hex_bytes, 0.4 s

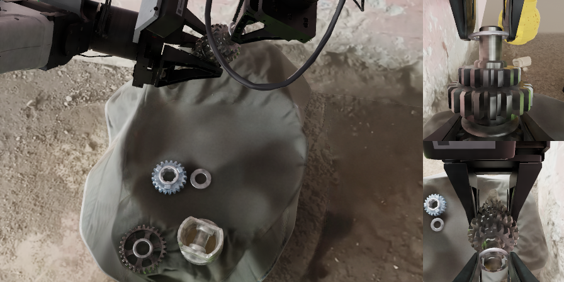R 26 526 361, -53 85 3, 12 4 99, 22. L -8 589 362, 96 23 -14, -14 -3 -99, 39. Camera 702, -2 92 39, 100 2 0

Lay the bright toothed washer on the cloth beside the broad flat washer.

7F28077F78017F980FCED7FE7F97FC8077FE806FFF
